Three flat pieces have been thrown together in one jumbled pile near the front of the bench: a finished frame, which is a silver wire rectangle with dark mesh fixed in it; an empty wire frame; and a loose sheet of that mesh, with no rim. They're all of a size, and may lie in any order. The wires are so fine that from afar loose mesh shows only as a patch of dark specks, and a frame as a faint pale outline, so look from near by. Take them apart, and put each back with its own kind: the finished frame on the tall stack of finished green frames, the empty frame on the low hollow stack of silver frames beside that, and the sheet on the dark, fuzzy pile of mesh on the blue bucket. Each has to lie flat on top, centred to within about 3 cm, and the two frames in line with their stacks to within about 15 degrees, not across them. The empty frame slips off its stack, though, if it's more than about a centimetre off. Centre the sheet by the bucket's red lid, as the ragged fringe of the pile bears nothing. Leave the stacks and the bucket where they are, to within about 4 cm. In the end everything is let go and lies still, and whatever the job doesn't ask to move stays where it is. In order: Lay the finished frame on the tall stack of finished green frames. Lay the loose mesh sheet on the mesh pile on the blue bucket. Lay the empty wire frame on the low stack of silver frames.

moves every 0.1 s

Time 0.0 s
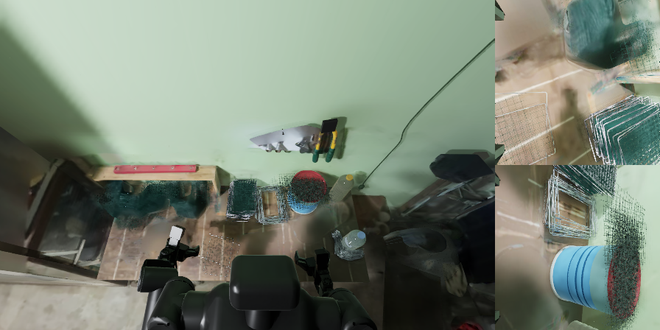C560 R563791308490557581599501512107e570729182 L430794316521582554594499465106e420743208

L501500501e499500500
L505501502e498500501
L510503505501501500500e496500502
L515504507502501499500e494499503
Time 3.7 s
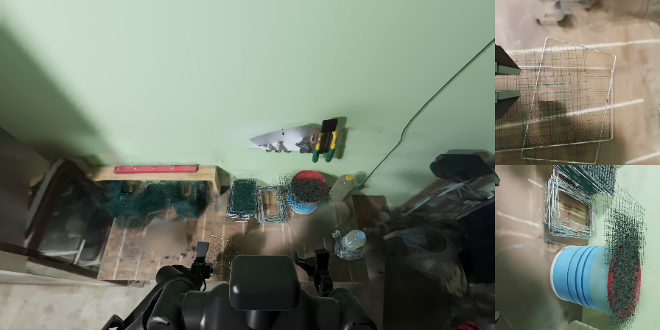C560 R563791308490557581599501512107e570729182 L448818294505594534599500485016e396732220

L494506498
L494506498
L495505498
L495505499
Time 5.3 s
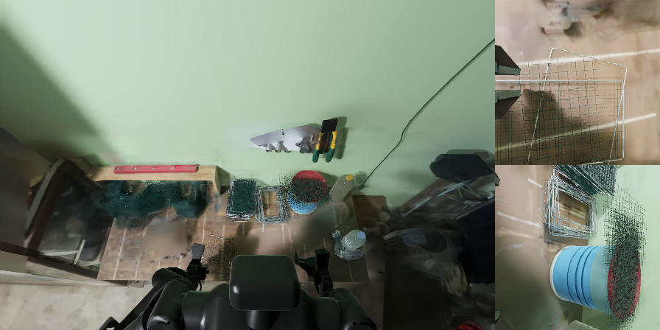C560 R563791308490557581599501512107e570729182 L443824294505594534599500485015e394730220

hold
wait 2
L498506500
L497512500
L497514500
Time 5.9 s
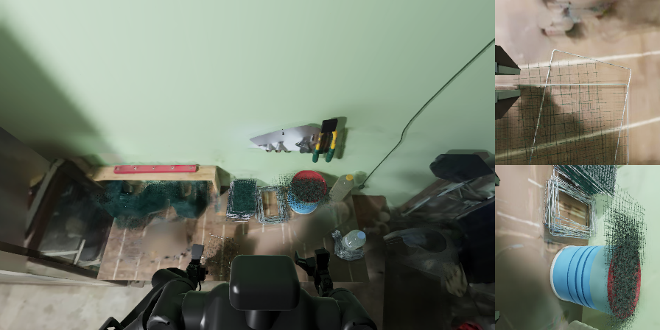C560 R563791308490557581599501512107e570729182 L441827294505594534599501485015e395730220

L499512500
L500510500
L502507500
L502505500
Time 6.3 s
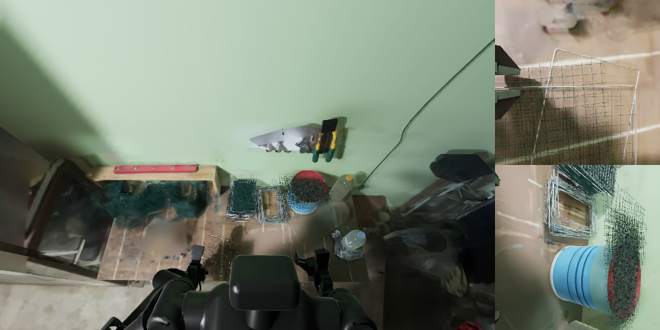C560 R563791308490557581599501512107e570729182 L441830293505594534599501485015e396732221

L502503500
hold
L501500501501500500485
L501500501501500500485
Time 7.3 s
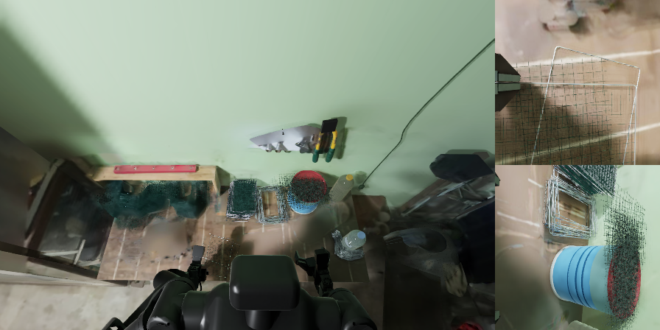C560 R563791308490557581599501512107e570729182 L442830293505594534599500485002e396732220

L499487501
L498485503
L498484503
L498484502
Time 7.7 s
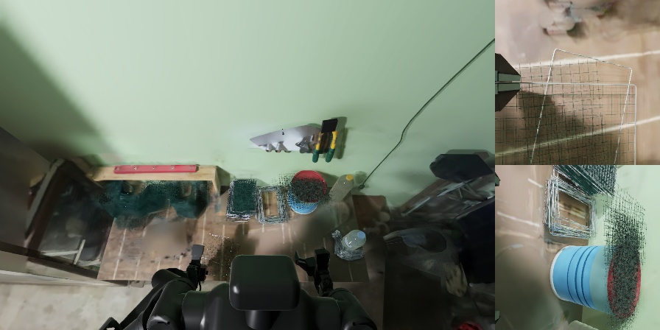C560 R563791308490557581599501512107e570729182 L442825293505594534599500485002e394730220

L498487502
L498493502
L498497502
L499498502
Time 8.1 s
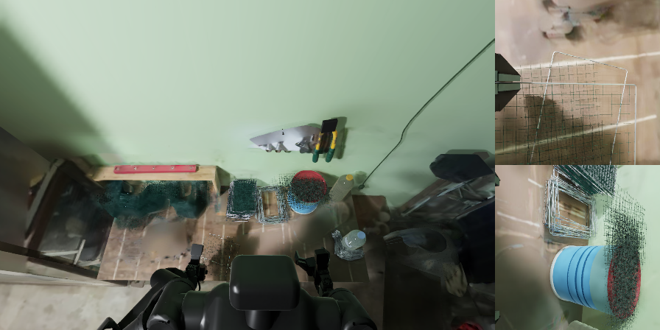C560 R563791308490557581599501512107e570729182 L442822293505594534599501485002e394728220

L499498502
hold
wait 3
L500494502
L501488503
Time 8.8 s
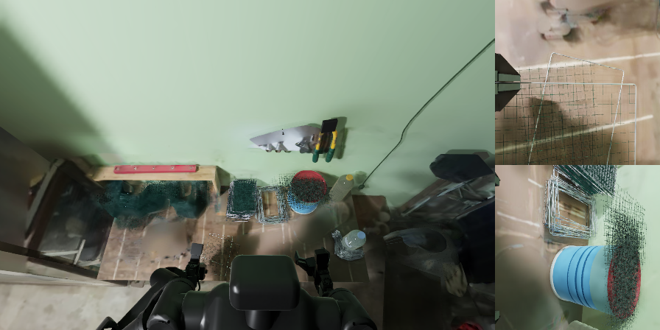C560 R563791308490557581599501512107e570729182 L442821294504594534599501485002e393728220

L501486503
L501486503
L501486503500499500499
L501485503
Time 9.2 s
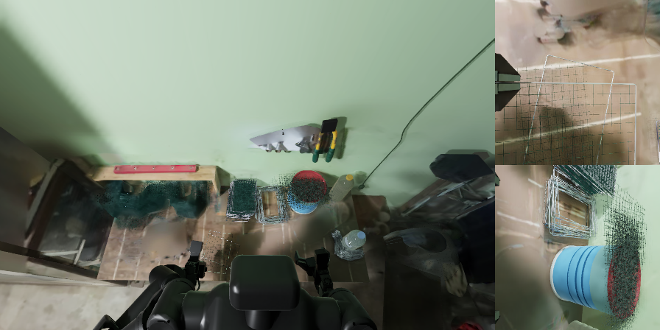C560 R563791308490557581599501512107e570729182 L442815295504594534599501486002e392727220

L501487503
L502488506
L503489508
L504488511
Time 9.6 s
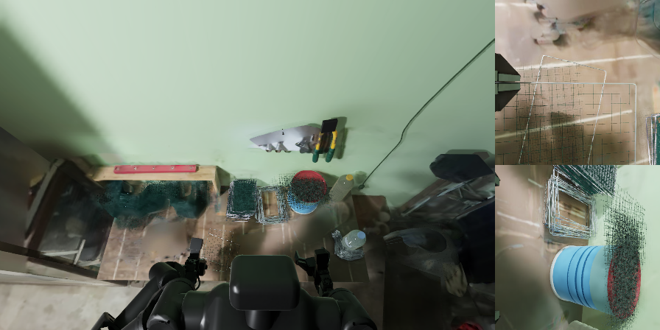C560 R563791308490557581599501512107e570729182 L443810297504594534599501486002e392728221

L504489511501499500499
L504489512
L505488511
L505488511
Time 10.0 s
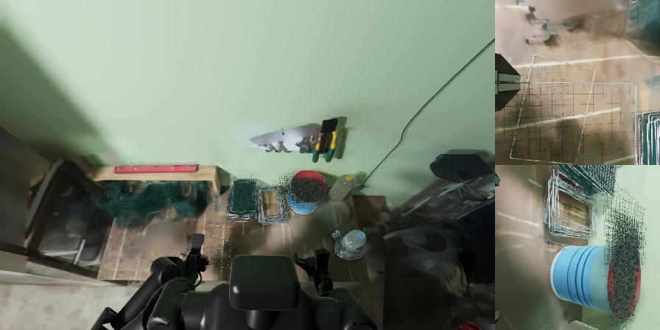C560 R563791308490557581599501512107e570729182 L445806301504594534599501487002e393730224

L503493508
L504494509500499499499
L505494510
L506493514
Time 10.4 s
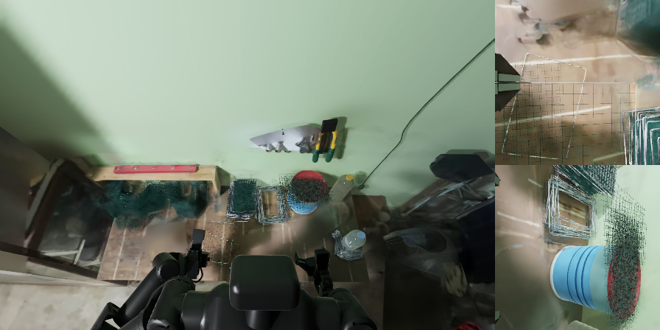C560 R563791308490557581599501512107e570729182 L446803304504594534599500488002e393732227

L506494513
L506494513501499500499
L506494513
L507494513
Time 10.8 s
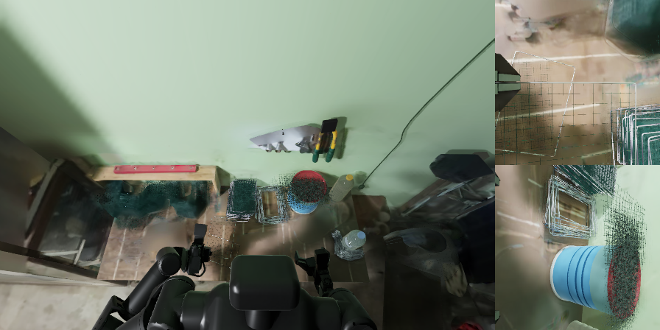C560 R563791308490557581599501512107e570729182 L448800309503594534599501489002e395736232

L505496509
L505497509
L506497511
L507496514500499500499
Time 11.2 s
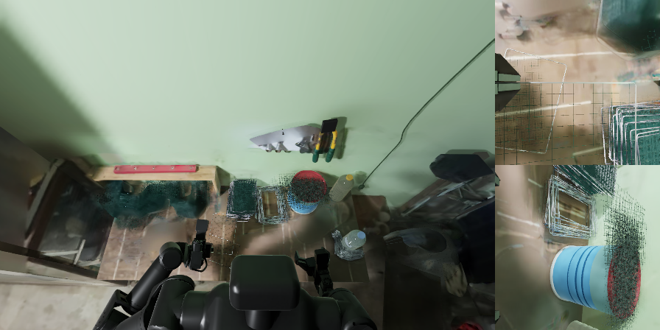C560 R563791308490557581599501512107e570729182 L450798313503594534599501489002e396738237

L508496514
L508497514
L507497514
L507496514500499499499
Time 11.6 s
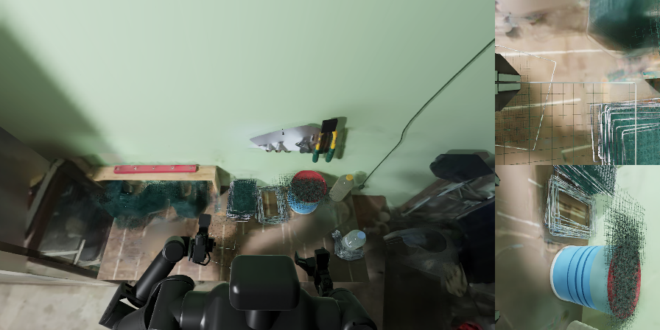C560 R563791308490557581599501512107e570729182 L453797318502594534599501490002e398741242

L506497509
L506498510
L506499512e500501515
L507498514e499500518
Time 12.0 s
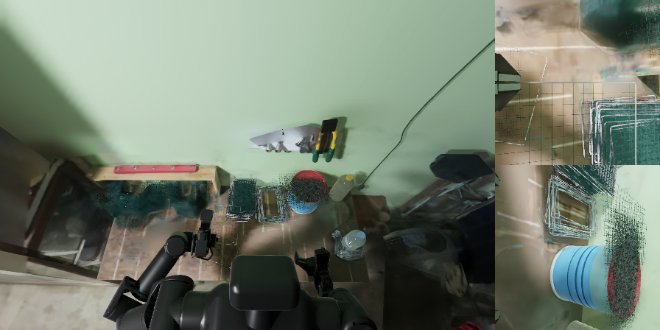C560 R563791308490557581599501512107e570729182 L455796323503594534600500491002e399743247

L506498514
L507499514500499500499
L507499514
L508498514e501500517
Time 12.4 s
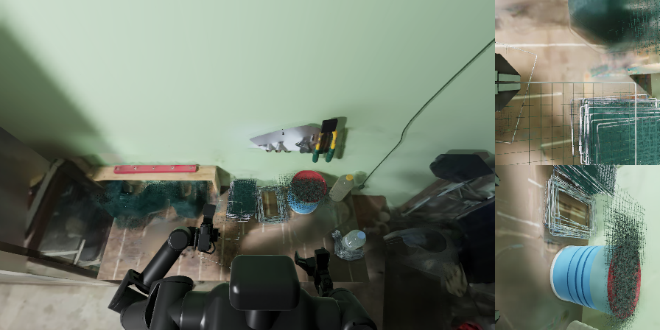C560 R563791308490557581599501512107e570729182 L457795328503594534600500492002e401744253

L506498510e497496514
L504499510
L505500511
L507500514500499500499
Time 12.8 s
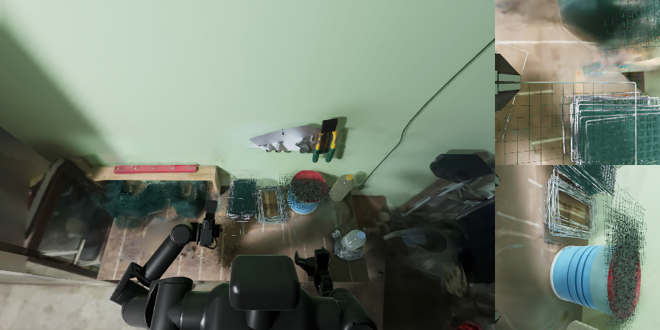C560 R563791308490557581599501512107e570729182 L459795332502594534600501492002e401743259

L508500514
L508499514e500497518
L508499514e498494519
L506499514
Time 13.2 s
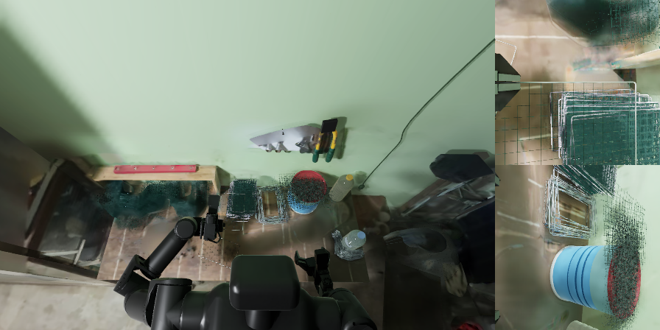C560 R563791308490557581599501512107e570729182 L462795338502594534600501493002e403743265

L505500509
L506500510500499500499
L507501511
L508501514e501496516
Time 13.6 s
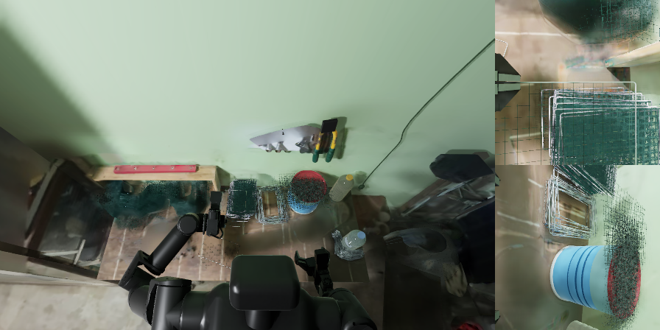C560 R563791308490557581599501512107e570729182 L464795342502594534600501494002e405744269

L507501514e500494517
L505500514
L507501514
L509501514500499500499
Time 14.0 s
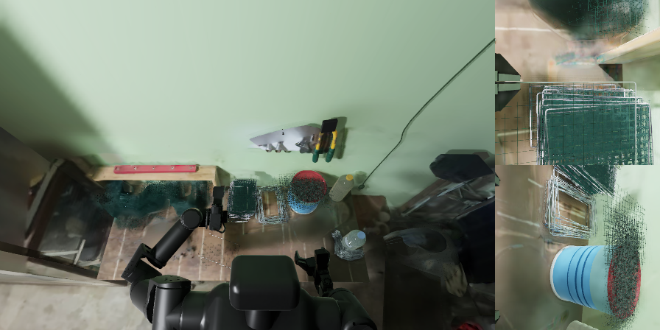C560 R563791308490557581599501512107e570729182 L466795347501594534600501494002e407742275

L506500509
L506501509e499494511
L506502512e500493514
L505502514
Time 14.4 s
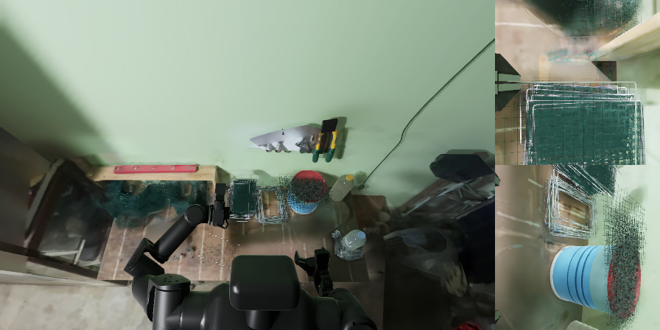C560 R563791308490557581599501512107e570729182 L468796352501594534600501495002e408741279

L507502514
L508502514500500499499
L508502514
L506501509
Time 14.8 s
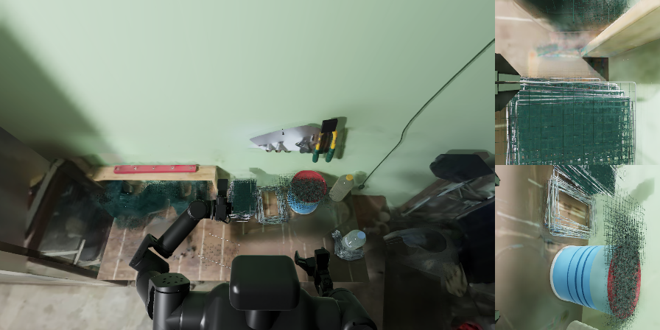C560 R563791308490557581599501512107e570729182 L471796357501594534600501496002e412741283

L506503508500499500499e502496510
L506505511e504495511
L505506513
L507506513
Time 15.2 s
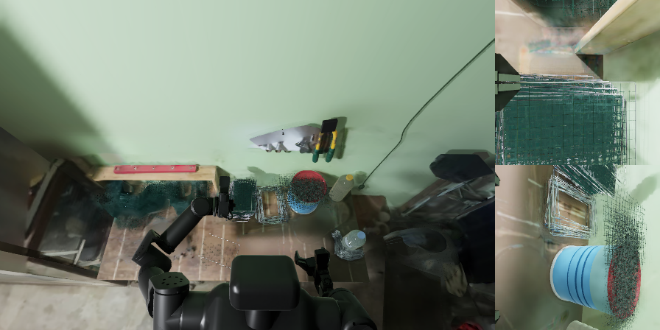C560 R563791308490557581599501512107e570729182 L472798361500594535600501497002e414740287

L506504508
L504507503
L502511501
L502514499
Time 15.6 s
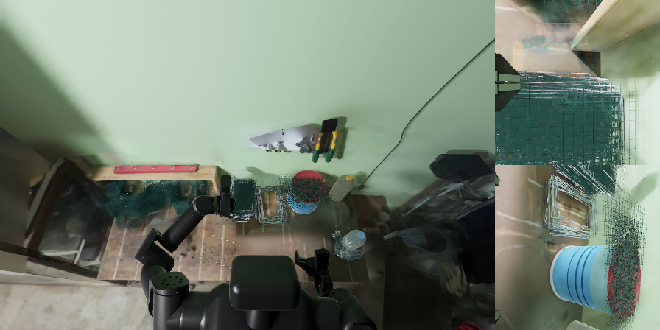C560 R563791308490557581599501512107e570729182 L473801363500594535600501497002e416741288

L502514498
L502508498
L502506498
L502507499
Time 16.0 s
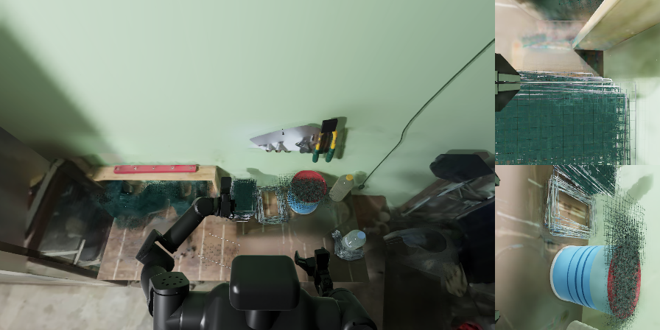C560 R563791308490557581599501512107e570729182 L473804363500594535600501497002e416741287

L502507499
L502505499
L502503499500500500514
L502502499500500500508
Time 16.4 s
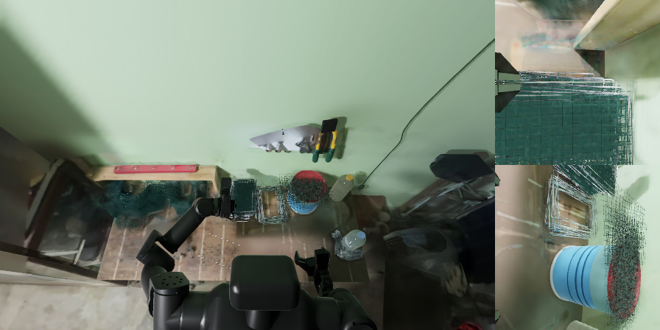C560 R563791308490557581599501512107e570729182 L473806363500594535600501497007e416741287

L503502498500500500505
L503501499
L503501499e498498502
hold
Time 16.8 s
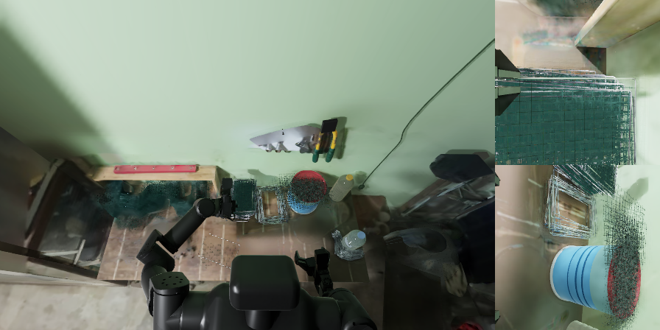C560 R563791308490557581599501512107e570729182 L474806362500594535600501497009e416741288

L499496500
L499492500
L499488501
L499485501
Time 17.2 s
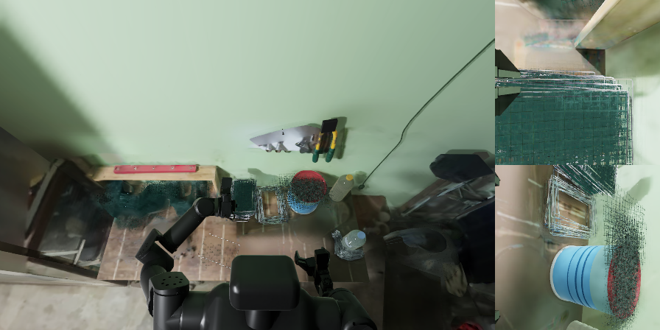C560 R563791308490557581599501512107e570729182 L474803362500594534600501497009e416741288

L500483502
L500486502
L499492501
L499497501
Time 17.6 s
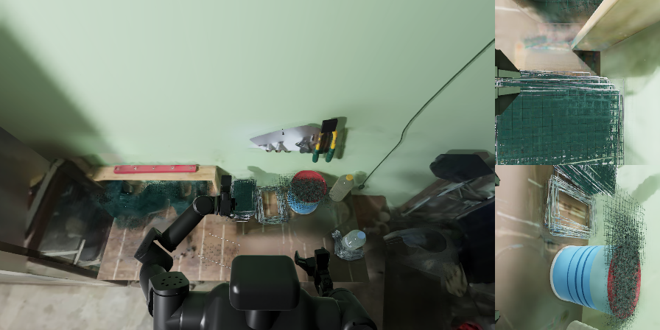C560 R563791308490557581599501512107e570729182 L474799362500594535600501497009e415740288

hold
hold
hold
R496501501499497500460 L498498495500500500540
R492501502498495500460 L497496489500501500540
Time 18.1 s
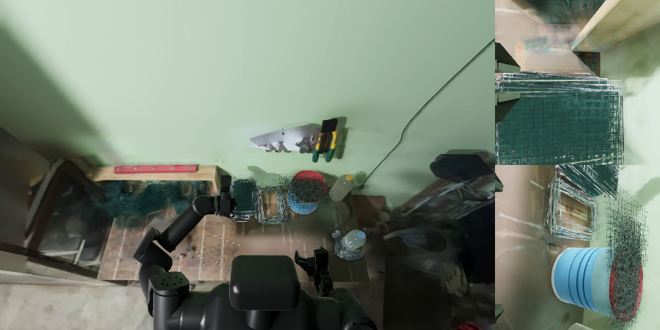C560 R562792307488559580599501514090e572730183 L473798361500594535600501496030e414740288

R490500504498493499460e530503510 L496496485500501500540
R489500504498493499464e535502512 L496496486501501500531
R490501503498492499478 L496496486501500500520
R491500503498494500488 L497497489500500500509
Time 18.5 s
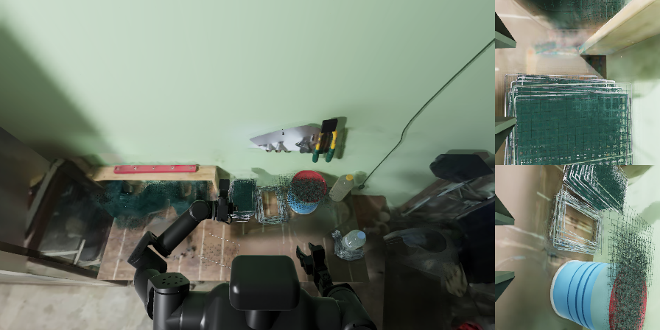C560 R559793309481561577597501523046e581731186 L472796356501593536600501495069e410739284

R493500503498495500500 L496498489e487493495
R492499503499495499500 L493498488e484491494
R491500503499495499500e516503510 L492497487501501500500
R491500502498494499500e516503511 L493497487
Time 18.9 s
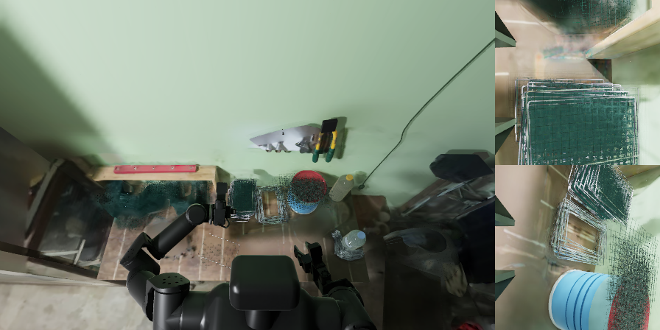C560 R556793309477564573596501529045e586733189 L469795352501593536600501495070e405737282

R492500502498494499500 L492498487500501500500
R491500503499495500500 L492498487
R492501503499495500500 L493498487501501500500
R492501502498494499500 L492498488
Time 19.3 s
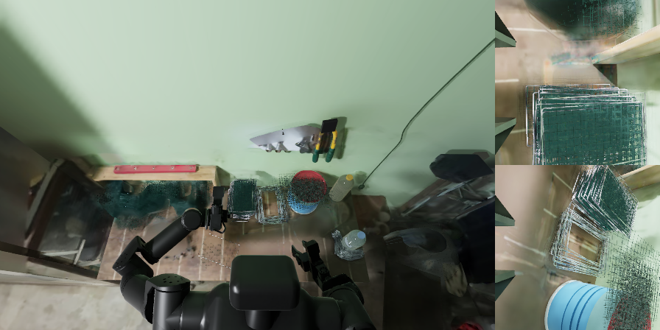C560 R553794310472566570593501536045e589734193 L466794347501593537600501494070e400735278

R492501502498494499500 L490498489
R491500503498495499500 L489499490500501499500e485487492
R492501502498495499500 L489499489e484486492
R491500503499494500500 L488499488
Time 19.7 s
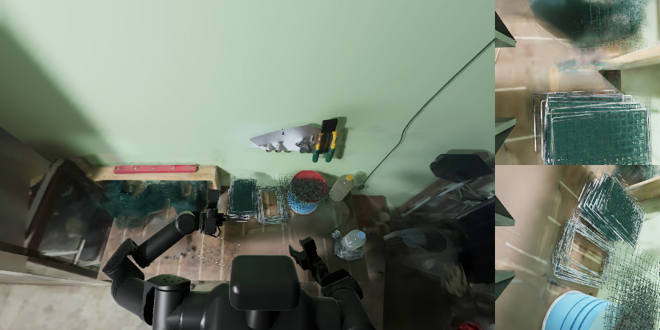C560 R550794311468568566590501543045e592736197 L461793343502593538600500493070e394731274

R491500503499494499500 L490499488500501500500
R492501502498495499500 L490499489
R492501502498495499500 L489499491
R492501502499495499500 L488500491501501500500
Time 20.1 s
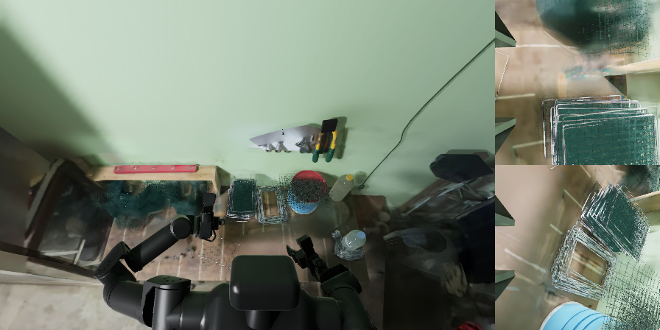C560 R547795312464570561587501549045e595738202 L457792340503592538600500492070e390727271

R492501502499494499500 L487500491
R492502502498494499500 L487500490
R493501503498495498500 L488499491
R492501502499495499500 L487499491501501500500
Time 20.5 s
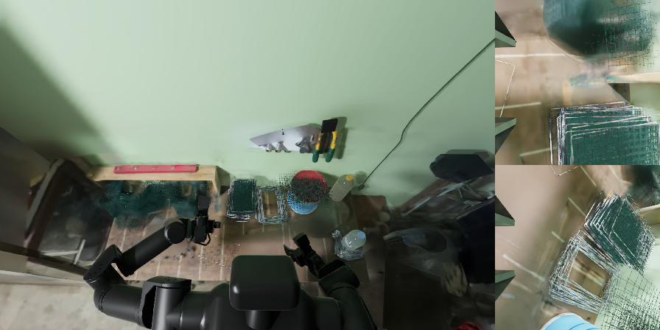C560 R544796312461573557583501556045e598740207 L452792337503592539600500491070e385722267

R492500502499494499500 L488500491
R493502502498494499500 L487501491
R493502503499495498500 L487500492
R492502502499495498500 L486500492500501500500
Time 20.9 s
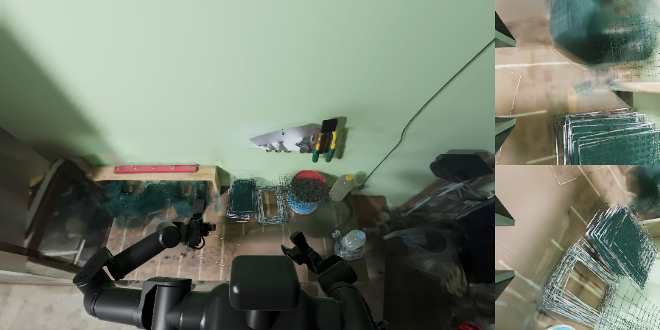C560 R541796313458574552579501562045e600742212 L446792334504592539599500490070e381715264

R492502501499494499500 L487500492
R493502502498494499500 L487501492
R493502502498495498500 L487500492501501500500
R492501503499495498500 L487500492
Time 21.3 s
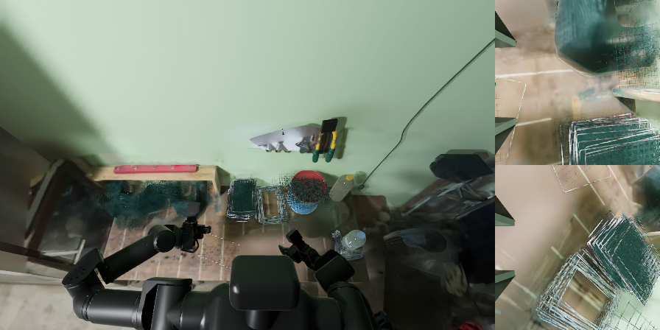C560 R538797313456577547574501568045e602743218 L441792331505591540599500488070e378708262

R492502502499494498500 L486501492
R494503502499494498500 L486501492
R494502502499495498500 L486501492500501501500
R493502502499495498500 L486501492
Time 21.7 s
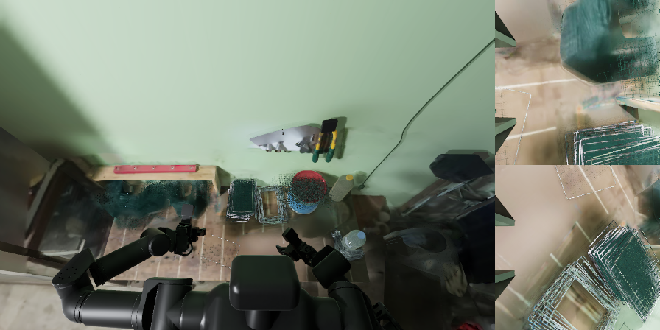C560 R535798314454578542568501573045e603744224 L436792329505591541599500488070e376699261

R492502502499494498500 L487502492500501500500
R493503502499494498500 L486502492
R494502502499495498500 L487502491
R494502502499495498500 L487502491500501500500
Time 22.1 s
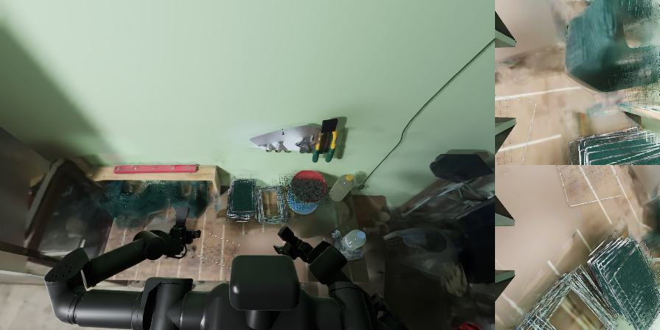C560 R532799314453580537563501578045e604745230 L430792327506591542599500487070e374692260

R492503502499494498500 L487502492
R491504502498493497500 L486503491
R491503502498493497500 L486502492
R491502504499493497500 L486502491500501500500
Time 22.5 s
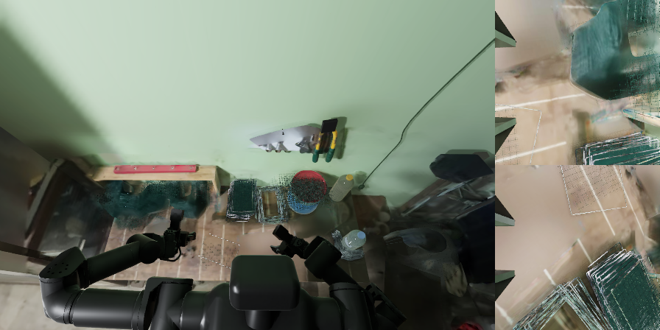C560 R528800315452583530555501583045e605746238 L425792325506590542599500486070e374685260

R495502502500495498500 L490502494
R493503502499493498500 L495502495
R489505502498491496500 L499501498
R487504504499490495500
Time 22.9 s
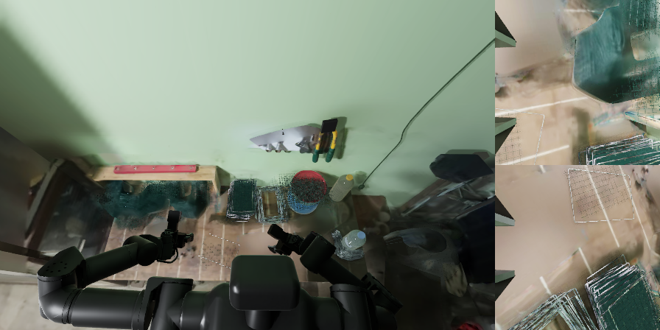C560 R524802315453585523546501589045e605745247 L423792324506590542599500485070e374682260

R488503503500492497500
R488504503500492497500
R487505503499490496500
R485504503499489496500
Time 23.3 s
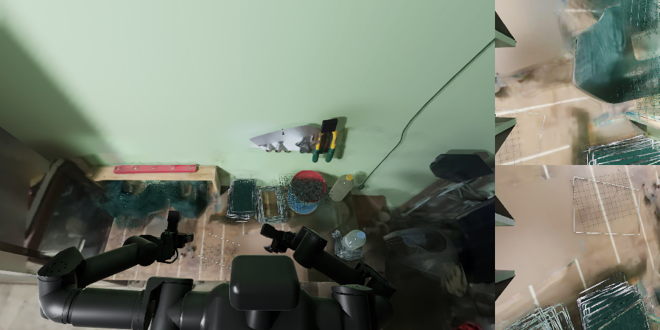C560 R519804316454588516534501594045e603745257 L423793324506591542599500485070e374682260

R489503504499492497500
R489504503499492497500
R488505503500490496500
R485505503500489496500
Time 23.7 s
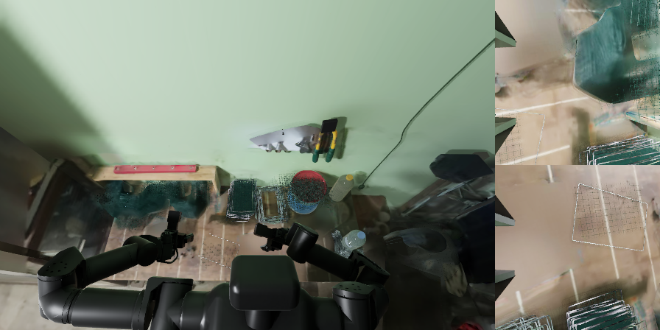C560 R514806317457590508522501598045e601744266 L423793324506591542599500485070e374682260

R488504503500492496500
R489504503500492496500
R488505502500490496500
R486505503501489496500
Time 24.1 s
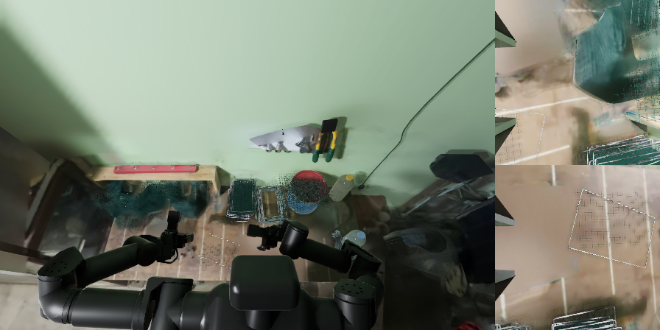C560 R510808317461592503509501600045e596742275 L423793324506591542599500485070e374682260

R488504502501492497500
R488504502501492496500
R488506502500490496500
R486506503501489496500
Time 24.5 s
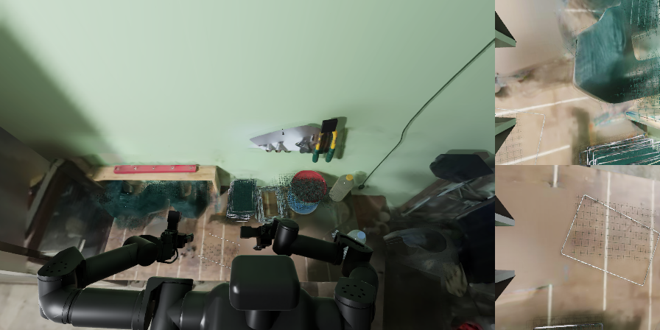C560 R505810318466594498496501600045e591740283 L423793324506591542599500485070e374682260

R490505503501492496500
R489505501501491496500
R488506502501490496500
R487506502501490496500
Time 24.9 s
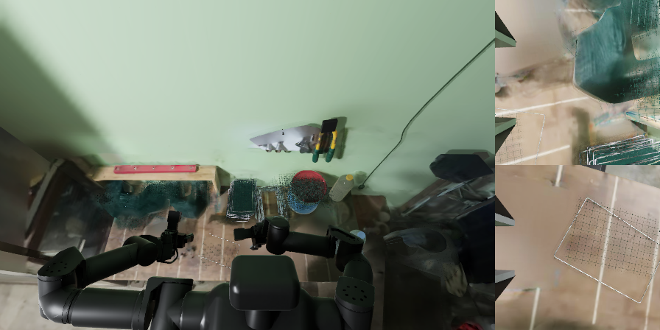C560 R500812318472596494483501599045e586738289 L423793324506591542599500485070e374682260

R490505503501492497500
R490506502502491496500
R489507502502490496500
R486507501502490496500
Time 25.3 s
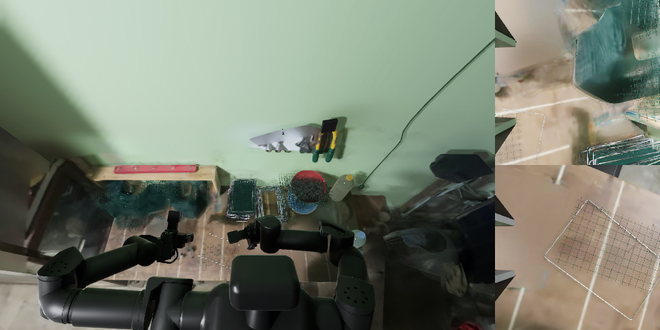C560 R496815319477597493471500596045e579736294 L423793324506591542599500485070e374682260

R490506502501492496500
R490506501501491497500
R490507503502491497500
R489507502502491496500
